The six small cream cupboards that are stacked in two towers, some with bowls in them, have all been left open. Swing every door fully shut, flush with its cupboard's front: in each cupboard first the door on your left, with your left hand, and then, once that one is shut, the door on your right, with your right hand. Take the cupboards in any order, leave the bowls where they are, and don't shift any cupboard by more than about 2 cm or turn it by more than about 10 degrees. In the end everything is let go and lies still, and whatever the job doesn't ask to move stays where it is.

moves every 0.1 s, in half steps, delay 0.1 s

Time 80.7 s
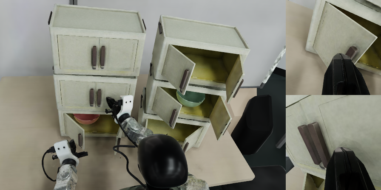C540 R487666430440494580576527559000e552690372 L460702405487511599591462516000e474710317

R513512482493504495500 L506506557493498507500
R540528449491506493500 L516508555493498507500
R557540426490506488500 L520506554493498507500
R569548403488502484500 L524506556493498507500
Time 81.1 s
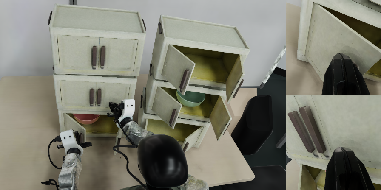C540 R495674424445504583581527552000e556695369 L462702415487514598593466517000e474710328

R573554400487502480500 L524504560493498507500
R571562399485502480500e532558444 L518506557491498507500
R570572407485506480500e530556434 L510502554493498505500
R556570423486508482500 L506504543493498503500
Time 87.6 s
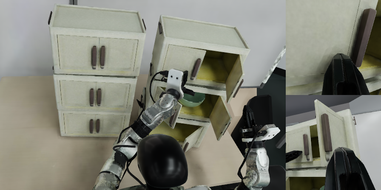C540 R606626398479442579593513534000e606692341 L560623432544471585585481450000e510662368

R502496500 L495510509
R500496500 L495510507
R500496500 L495510507
R498496500 L495510509
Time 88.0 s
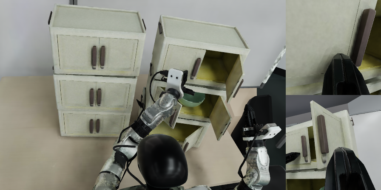C540 R607626398480442579593513533000e606691341 L560623432544471585584481450000e510662368

L495510509
L497510508
L499506504
L500504502
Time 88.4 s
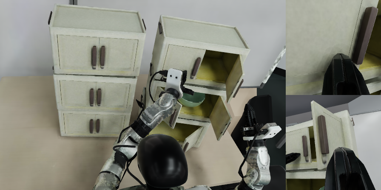C540 R607626398480442579594512533000e606691341 L559624433543472586585481451000e510662368

hold
hold
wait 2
R496498514 L495502491498502498500
R492498527498500502500 L490504484
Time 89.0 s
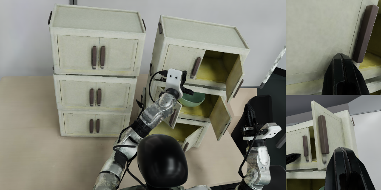C540 R606626398479442579593512534000e606690342 L559625433544473586585481451000e509664369

R485496544495500503500 L477508464497504495500
R480498554491500505500 L467512449497506493500
R472500553489500506500 L464526426499508490500
R466500550487500508500 L464538416499506490500
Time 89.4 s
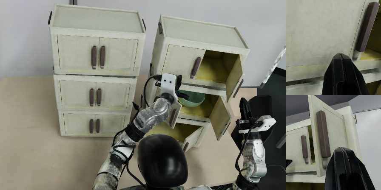C540 R603625405479444580593514534000e606688346 L554628428543474586584477451000e505670369

R460498541487498508500 L462550414501504490500
R449494531489496508500 L466554414503502490500
R437496533487498508500 L473566419503502494500
R424494539485500506500 L481570424503502496500
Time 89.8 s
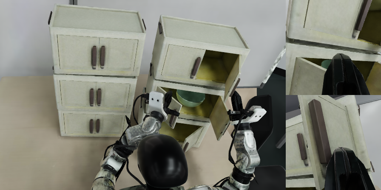C540 R596624413484449585592522531000e605685352 L545640413541471587582470452000e499688365

R423492555483500506500 L488574432500500500500
R430492567481502505500 L493576438497498504500
R449494573485502506500 L495570453497498506500
R463498573487502504500 L499564465495498505500
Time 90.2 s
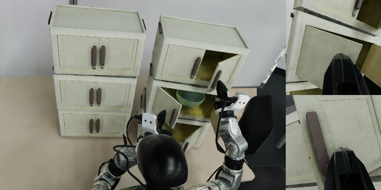C540 R584621421485455588592527529000e602680359 L543653404540474588583470453000e496699358

R480502566493504505500 L510548489493498505500
R490500557499504506500 L515534508493498505500
R495500538505502507500 L521522533491498505500
R497492524511500506500 L525514550492498503500
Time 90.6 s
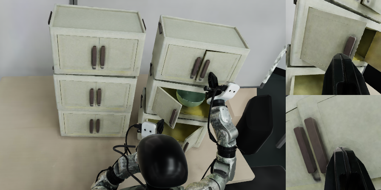C540 R580621432487458590591530527000e598677365 L544661403539478589585471456000e495703354

R511490496511500506500 L530508555493498503500
R524488473507500505500 L526510556494496501500
R556492433501502504500 L527512552496496501500
R579486400497500506500 L529510551
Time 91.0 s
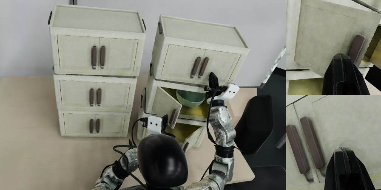C540 R584623432489456589592531526000e598679364 L549663412539483590586472458000e499700357

R596500385497498506500 L531508549498496502500
R598514383499494506500 L537506548497500504500
R602532385505492507500 L531506551495502507500
R599546391509490505500 L524506554493506509500
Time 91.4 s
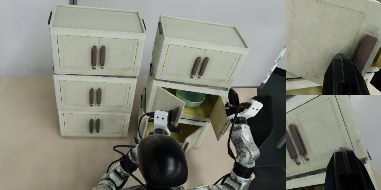C540 R603629413490462592591534523000e606685348 L555664422539485591587473458000e504696360

R580586411509494505500 L519504549491506507500
R566610425510498503500 L516502545492508503500
R532618444506502499500 L511502536494506501500
R504612460505502493500 L510498528494506499500
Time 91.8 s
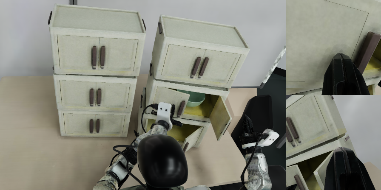C540 R615646401489460591588539528000e603696337 L557664429542490590587476457000e505691363

R489588480497500490500 L508498517496506499500
R483560491494498487500 L506496511
R484530498493496491500 L506496503
R492516499 L504494501
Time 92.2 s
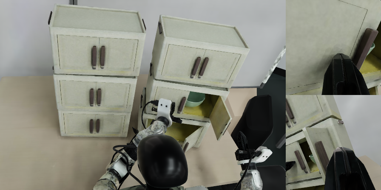C540 R614662397487463592590535527000e596704329 L558664432544492589586476456000e506688364

R494502499 L502494498
R496502499 L502494500
R496502499 L502494498
R496502499 L502494498
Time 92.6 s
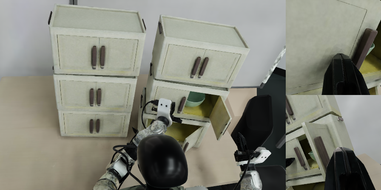C540 R614662397487463592590535527000e596704329 L558664433544492589586476455000e506688365

L502494498
L502494498
L500498500
hold
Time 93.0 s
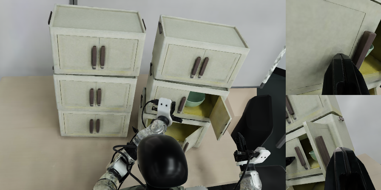C540 R614662397486463592590535527000e596705329 L558664433544492589586475455000e506688365

hold
R498500516 L496510485498500500500
R494500529502502498500 L490520472494500501500
R479500547 L475546436488502502500
R467500558503504496500 L467564408485504506500
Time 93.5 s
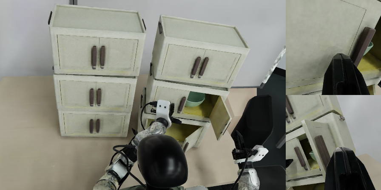C540 R612662400486462592590534528000e595705331 L556666430544494590586473456000e504691363

R450504549501502494500 L460574385483506506500
R438504535499502492500 L462572375481510505500
R424504523497502490500 L455578376481510503500
R415502518498502488500 L451584380484508502500
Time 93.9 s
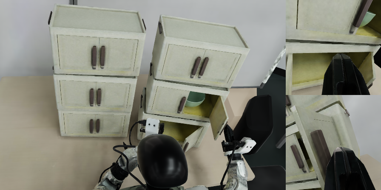C540 R602663409487464592591532525000e591708336 L546682409544508589586469460000e495706349

R409502527494502487500 L441588394486506502500
R407504541490502486500 L430588409488504502500
R415504558486500486500 L420574450490504503500
R425508570484500486500 L411560487491500505500
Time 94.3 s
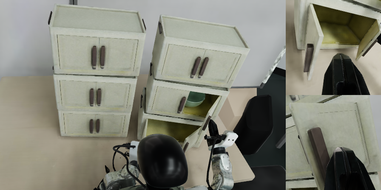C540 R587664415486469594594526523000e587709341 L533700393546519587586467462000e483712333

R447512573484500488500 L417532526486494510500
R463514573483500489500 L427516546478490513500
R479514562485500494500 L469508560484488510500
R486510553486500496500 L494514566493484505500
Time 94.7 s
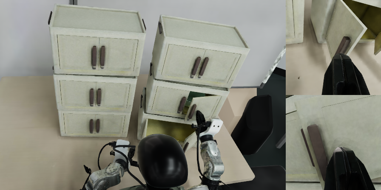C540 R579665427483479596595522522000e586706350 L520701401540526588590471468000e477710332

R495504538490500499500 L530518561506484499500
R498498528494500499500 L543520555516484502500
R504504503496500501500 L562516533518488503500
R506510485496500501500 L572510519518490505500
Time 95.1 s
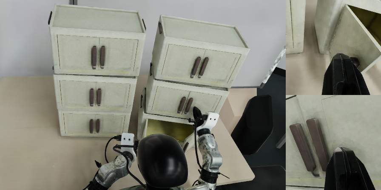C540 R579667431483484597595523520000e587704353 L527703410534521592592470473000e483711338

R513530451492498503500 L587508515511498506500
R517546428489494504500 L592504520507502509500
R523564412485492504500 L592504538499508510500
R523568410486490502500 L587508553493512509500
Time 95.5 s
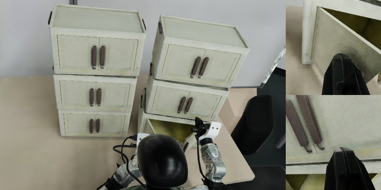C540 R583677423484494598595525517000e588707344 L542701415533515593592473472000e495710343

R521580414484490502500 L572508563487516508500
R518582420484492502500 L548512570485514508500
R510574433484500502500 L530512561483514508500
R504568444484508498500 L519518551481512507500
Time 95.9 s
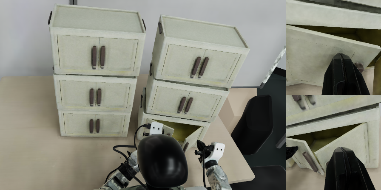C540 R587694407479508597594530517000e588709325 L554699427539520590591476465000e503702354

R497546463490508499500 L509514534485510504500
R493530477492504499500 L505514521488508502500
R495510491e498494484 L505512509492504501500
R496502497 L501508504
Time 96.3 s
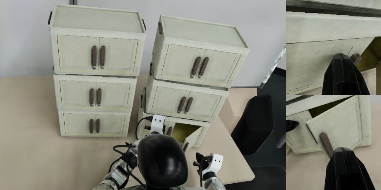C540 R587703400484516597595530511000e583709315 L556700433544527586589476462000e505696360

L498504502
R498496502
hold
hold
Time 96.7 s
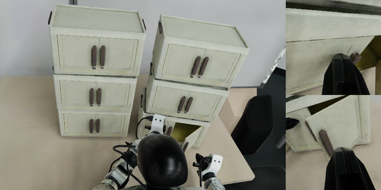C540 R587703400484517597595530510000e584709314 L556701433545528585589475462000e506695360

hold
hold
hold
R496500514 L497502495
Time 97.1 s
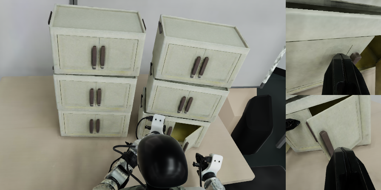C540 R587703400484516597595530511000e584709315 L556701433545528585589475462000e505696360

R494500529 L494502489
R487502551500500502500 L490500474502502498500
R485506562 L488502460
R480508566 L484500443503504496500
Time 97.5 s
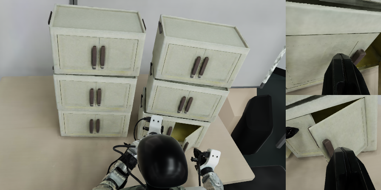C540 R585702406482514597594532513000e584710321 L553702431542528586590475464000e503698358

R477510563 L482498433503506496500
R470510564497504495500 L482496431505506497540
R466510566495504491500 L485494433505506497540
R470506566496502487500 L490496444505506495540
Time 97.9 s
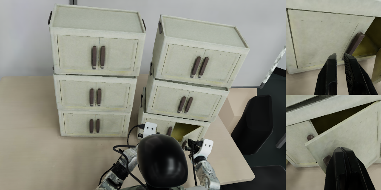C540 R580702418483515598594531511000e584711333 L547702421543526587590475464020e498705352

R478506566494500483500 L491498452503504496540
R490508557494502483500 L497498465503504496539
R493506547496502487500 L502500474500504498524
R497504532497502492500 L504504484498504498509
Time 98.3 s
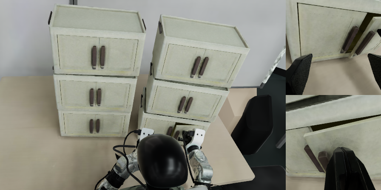C540 R576703429485518597596524511000e583710343 L544701415543523587589474463077e495709347

R501500522499502494500 L508506489
R502500500 L507508491
R503496482 L507508493
R508494447503500496540 L507506493
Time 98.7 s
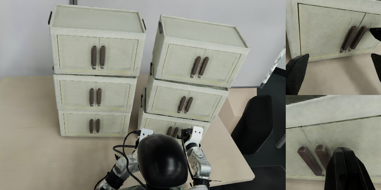C540 R577705430486521597597521509000e583710343 L544701414544523587589474462082e494709346

R510492419502500498540 L507506493
R507490410502500500540 L507506493
R506480416506498499540 L507502495
R503482440506498499539 L504500499
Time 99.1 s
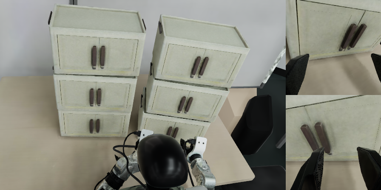C540 R579706417488523596598520508051e584711333 L544702413545524586588473462082e494709346

R500484460506498501524
R496486483506498501508
R499490494
R500494500
